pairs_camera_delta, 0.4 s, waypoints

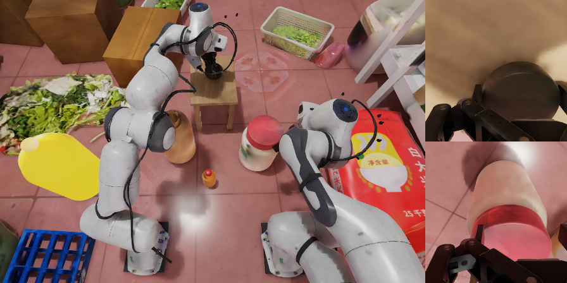R 275 2 883, -14 23 96, -81 53 -25, 88. L -2 -338 1101, 14 40 91, -49 -77 41, 88. Camera 1107, -2 -46 -89

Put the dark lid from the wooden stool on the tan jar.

R: position x=+0 y=+0 z=+0 rotation rx=-0.2 ry=+0.0 rz=-0.3 grip=+1 | L: position x=+6 y=-8 z=+7 rotation rx=+0.1 ry=+0.2 rz=-0.2
